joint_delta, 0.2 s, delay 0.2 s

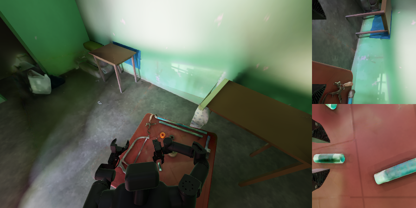R joints -63 -41 87 -100 -160 40 -83, 292 -121 54, -24 -5 -97, 19 -98 0, 48. L joints 20 13 2 -137 13 37 -2, 478 217 195, 95 -16 -27, -16 -99 1, 108. Camera -46 -55 1262, 66 -4 -75, -4 -100 2

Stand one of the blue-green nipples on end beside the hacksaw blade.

R452511563512485491539499
